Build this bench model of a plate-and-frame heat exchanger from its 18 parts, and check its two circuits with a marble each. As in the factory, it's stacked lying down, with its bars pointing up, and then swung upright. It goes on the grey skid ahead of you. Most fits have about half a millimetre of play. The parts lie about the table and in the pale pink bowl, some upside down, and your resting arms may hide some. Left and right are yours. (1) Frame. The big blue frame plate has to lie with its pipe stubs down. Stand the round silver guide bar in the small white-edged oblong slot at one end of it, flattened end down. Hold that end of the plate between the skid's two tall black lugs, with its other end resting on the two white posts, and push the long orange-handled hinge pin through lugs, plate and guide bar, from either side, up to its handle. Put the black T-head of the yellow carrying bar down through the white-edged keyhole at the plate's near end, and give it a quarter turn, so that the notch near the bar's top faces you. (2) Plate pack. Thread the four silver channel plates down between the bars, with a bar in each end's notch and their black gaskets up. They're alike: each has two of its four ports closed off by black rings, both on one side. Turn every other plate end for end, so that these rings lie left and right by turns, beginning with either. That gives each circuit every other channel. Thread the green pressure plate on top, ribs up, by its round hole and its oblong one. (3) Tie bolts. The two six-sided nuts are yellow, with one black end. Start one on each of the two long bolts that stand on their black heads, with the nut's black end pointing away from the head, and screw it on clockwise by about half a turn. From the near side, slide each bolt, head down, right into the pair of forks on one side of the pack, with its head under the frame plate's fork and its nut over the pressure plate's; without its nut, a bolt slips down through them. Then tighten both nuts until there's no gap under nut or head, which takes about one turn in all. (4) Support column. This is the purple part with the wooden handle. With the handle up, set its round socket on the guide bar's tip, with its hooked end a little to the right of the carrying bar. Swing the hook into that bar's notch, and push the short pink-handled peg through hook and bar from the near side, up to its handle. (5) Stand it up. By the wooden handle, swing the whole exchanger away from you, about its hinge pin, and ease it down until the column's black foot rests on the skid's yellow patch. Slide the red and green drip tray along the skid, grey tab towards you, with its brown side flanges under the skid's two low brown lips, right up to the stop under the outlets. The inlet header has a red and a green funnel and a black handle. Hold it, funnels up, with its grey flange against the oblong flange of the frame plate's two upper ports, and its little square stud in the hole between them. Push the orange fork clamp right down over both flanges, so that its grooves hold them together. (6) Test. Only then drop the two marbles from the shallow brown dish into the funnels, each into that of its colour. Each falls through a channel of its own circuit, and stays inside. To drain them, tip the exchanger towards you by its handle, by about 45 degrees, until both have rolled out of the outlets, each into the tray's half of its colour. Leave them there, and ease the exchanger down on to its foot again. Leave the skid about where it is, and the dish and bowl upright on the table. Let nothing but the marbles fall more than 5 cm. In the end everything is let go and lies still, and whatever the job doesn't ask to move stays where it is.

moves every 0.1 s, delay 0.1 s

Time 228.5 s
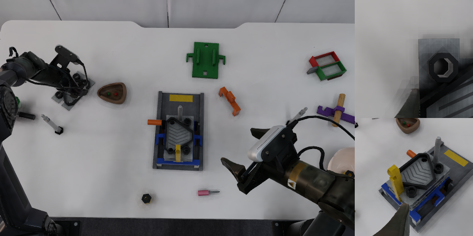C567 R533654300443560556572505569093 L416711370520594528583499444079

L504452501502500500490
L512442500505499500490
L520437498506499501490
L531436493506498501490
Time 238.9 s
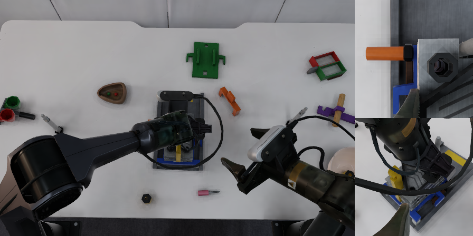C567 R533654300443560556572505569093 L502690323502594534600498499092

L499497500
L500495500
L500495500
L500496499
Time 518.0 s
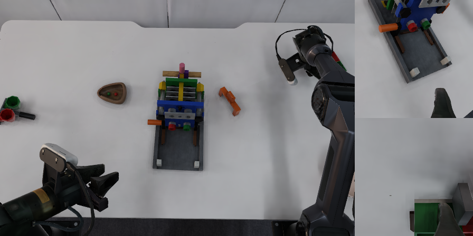C567 R615709384548586517467499594032 L463657286562560551578457455040

R504505501
R502502501
hold
hold
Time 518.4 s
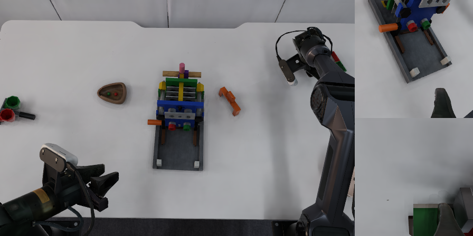C567 R616710385548586518467499594032 L463657286562560551578457455040

hold
hold
hold
R500500499500500500468
R500500499500500500468
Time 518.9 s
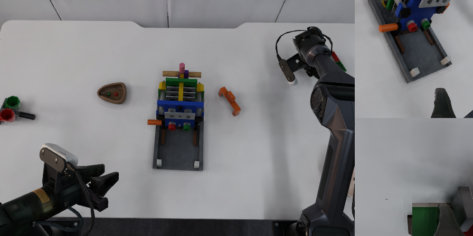C567 R616710385548586518467499594018 L463657286562560551578457455040

R500500499500500500483
R500501499499500500492
R500501499499500500492
R500500499500500500492
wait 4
R499488498
R499475498499500500492
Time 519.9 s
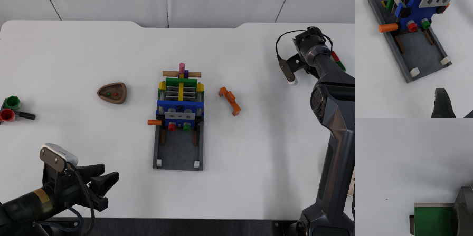C567 R616710384548586517467499594009 L463657286562560551578457455040

R503472490498501497492
R506470484498502495492
R493474479498499495492
R480479475496495496492
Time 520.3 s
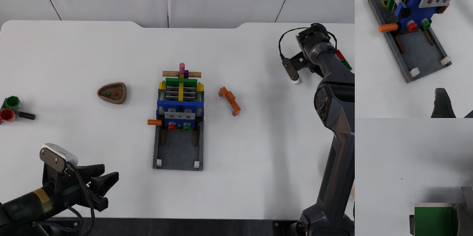C567 R618703380551585514467504594009 L463657286562560551578457455040

R469481475496492497492
R474485485498493498492
R473485486499493499492
R471484484498492499492
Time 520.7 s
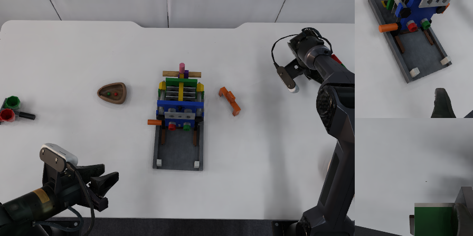C567 R609699372552584513460510591009 L463657286562560551578457455040

R467483479497490499492
R473486486498492500492
R472487484498491500492
R471487480498490500492
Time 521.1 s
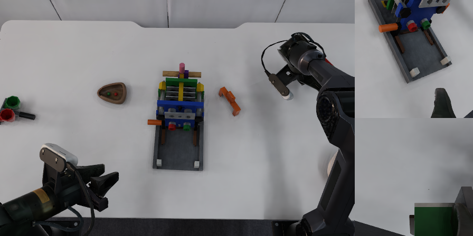C567 R601696365551585514453514587009 L463657286562560551578457455040

R468487474497489500492
R473489483498491500492
R474490482498490500492
R473490478497489500492
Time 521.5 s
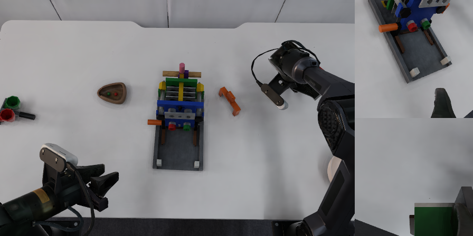C567 R592693357550585516445518581009 L463657286562560551578457455040

R470490471496488500492
R475491479497490500492
R476492477497490500492
R476493473497489500492
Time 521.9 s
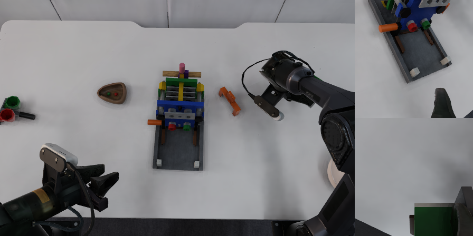C567 R585690349549586517436521574009 L463657286562560551578457455040

R473493466496488500492
R478494474497490500492
R479495474497489500492
R479496469496488500492
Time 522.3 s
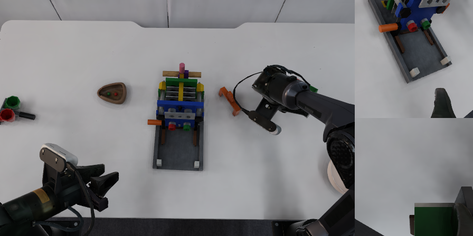C567 R578689339547586519428524565009 L463657286562560551578457455040

R476496463495487500492
R481497472497490500492
R482498471497489500492
R483499466497488500492
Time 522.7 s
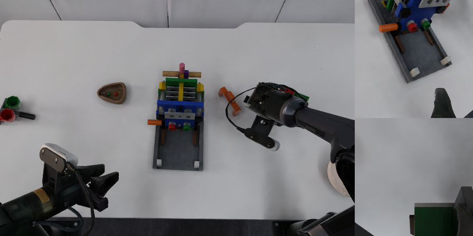C567 R572688329545587522421528554009 L463657286562560551578457455040

R480499461496486500492
R485499471497490500492
R484501471498489500492
R483502466498486500492
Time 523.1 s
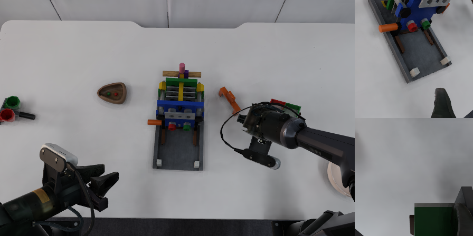C567 R567688319543587525414530542009 L463657286562560551578457455040

R482502463497485500492
R479503464499484501492
R475504465500483501492
R477504470500485502492
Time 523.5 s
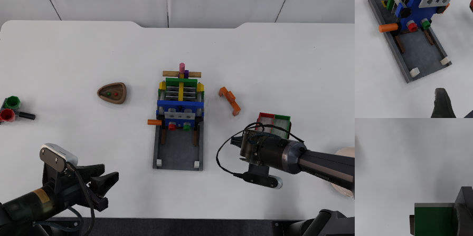C567 R561688307538587531408532523009 L463657286562560551578457455040

R471504477502487503492
R464503482503488505492
R458504483504489506492
R470503489503492504492
